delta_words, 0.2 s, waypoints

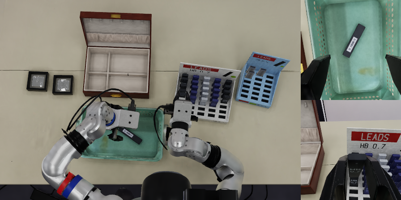R 97 1180 359, 11 22 97, 99 -2 -11, 19. L -86 1236 271, 35 93 -5, -13 0 -99, 69. Camera 1367, 0 96 28, 100 0 0

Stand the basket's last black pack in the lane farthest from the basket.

R right 3 down 9 near 2 tipnear 2 cw 2 tipleft 1 close 13 L right 2 near 4 tipnear 1 open 1
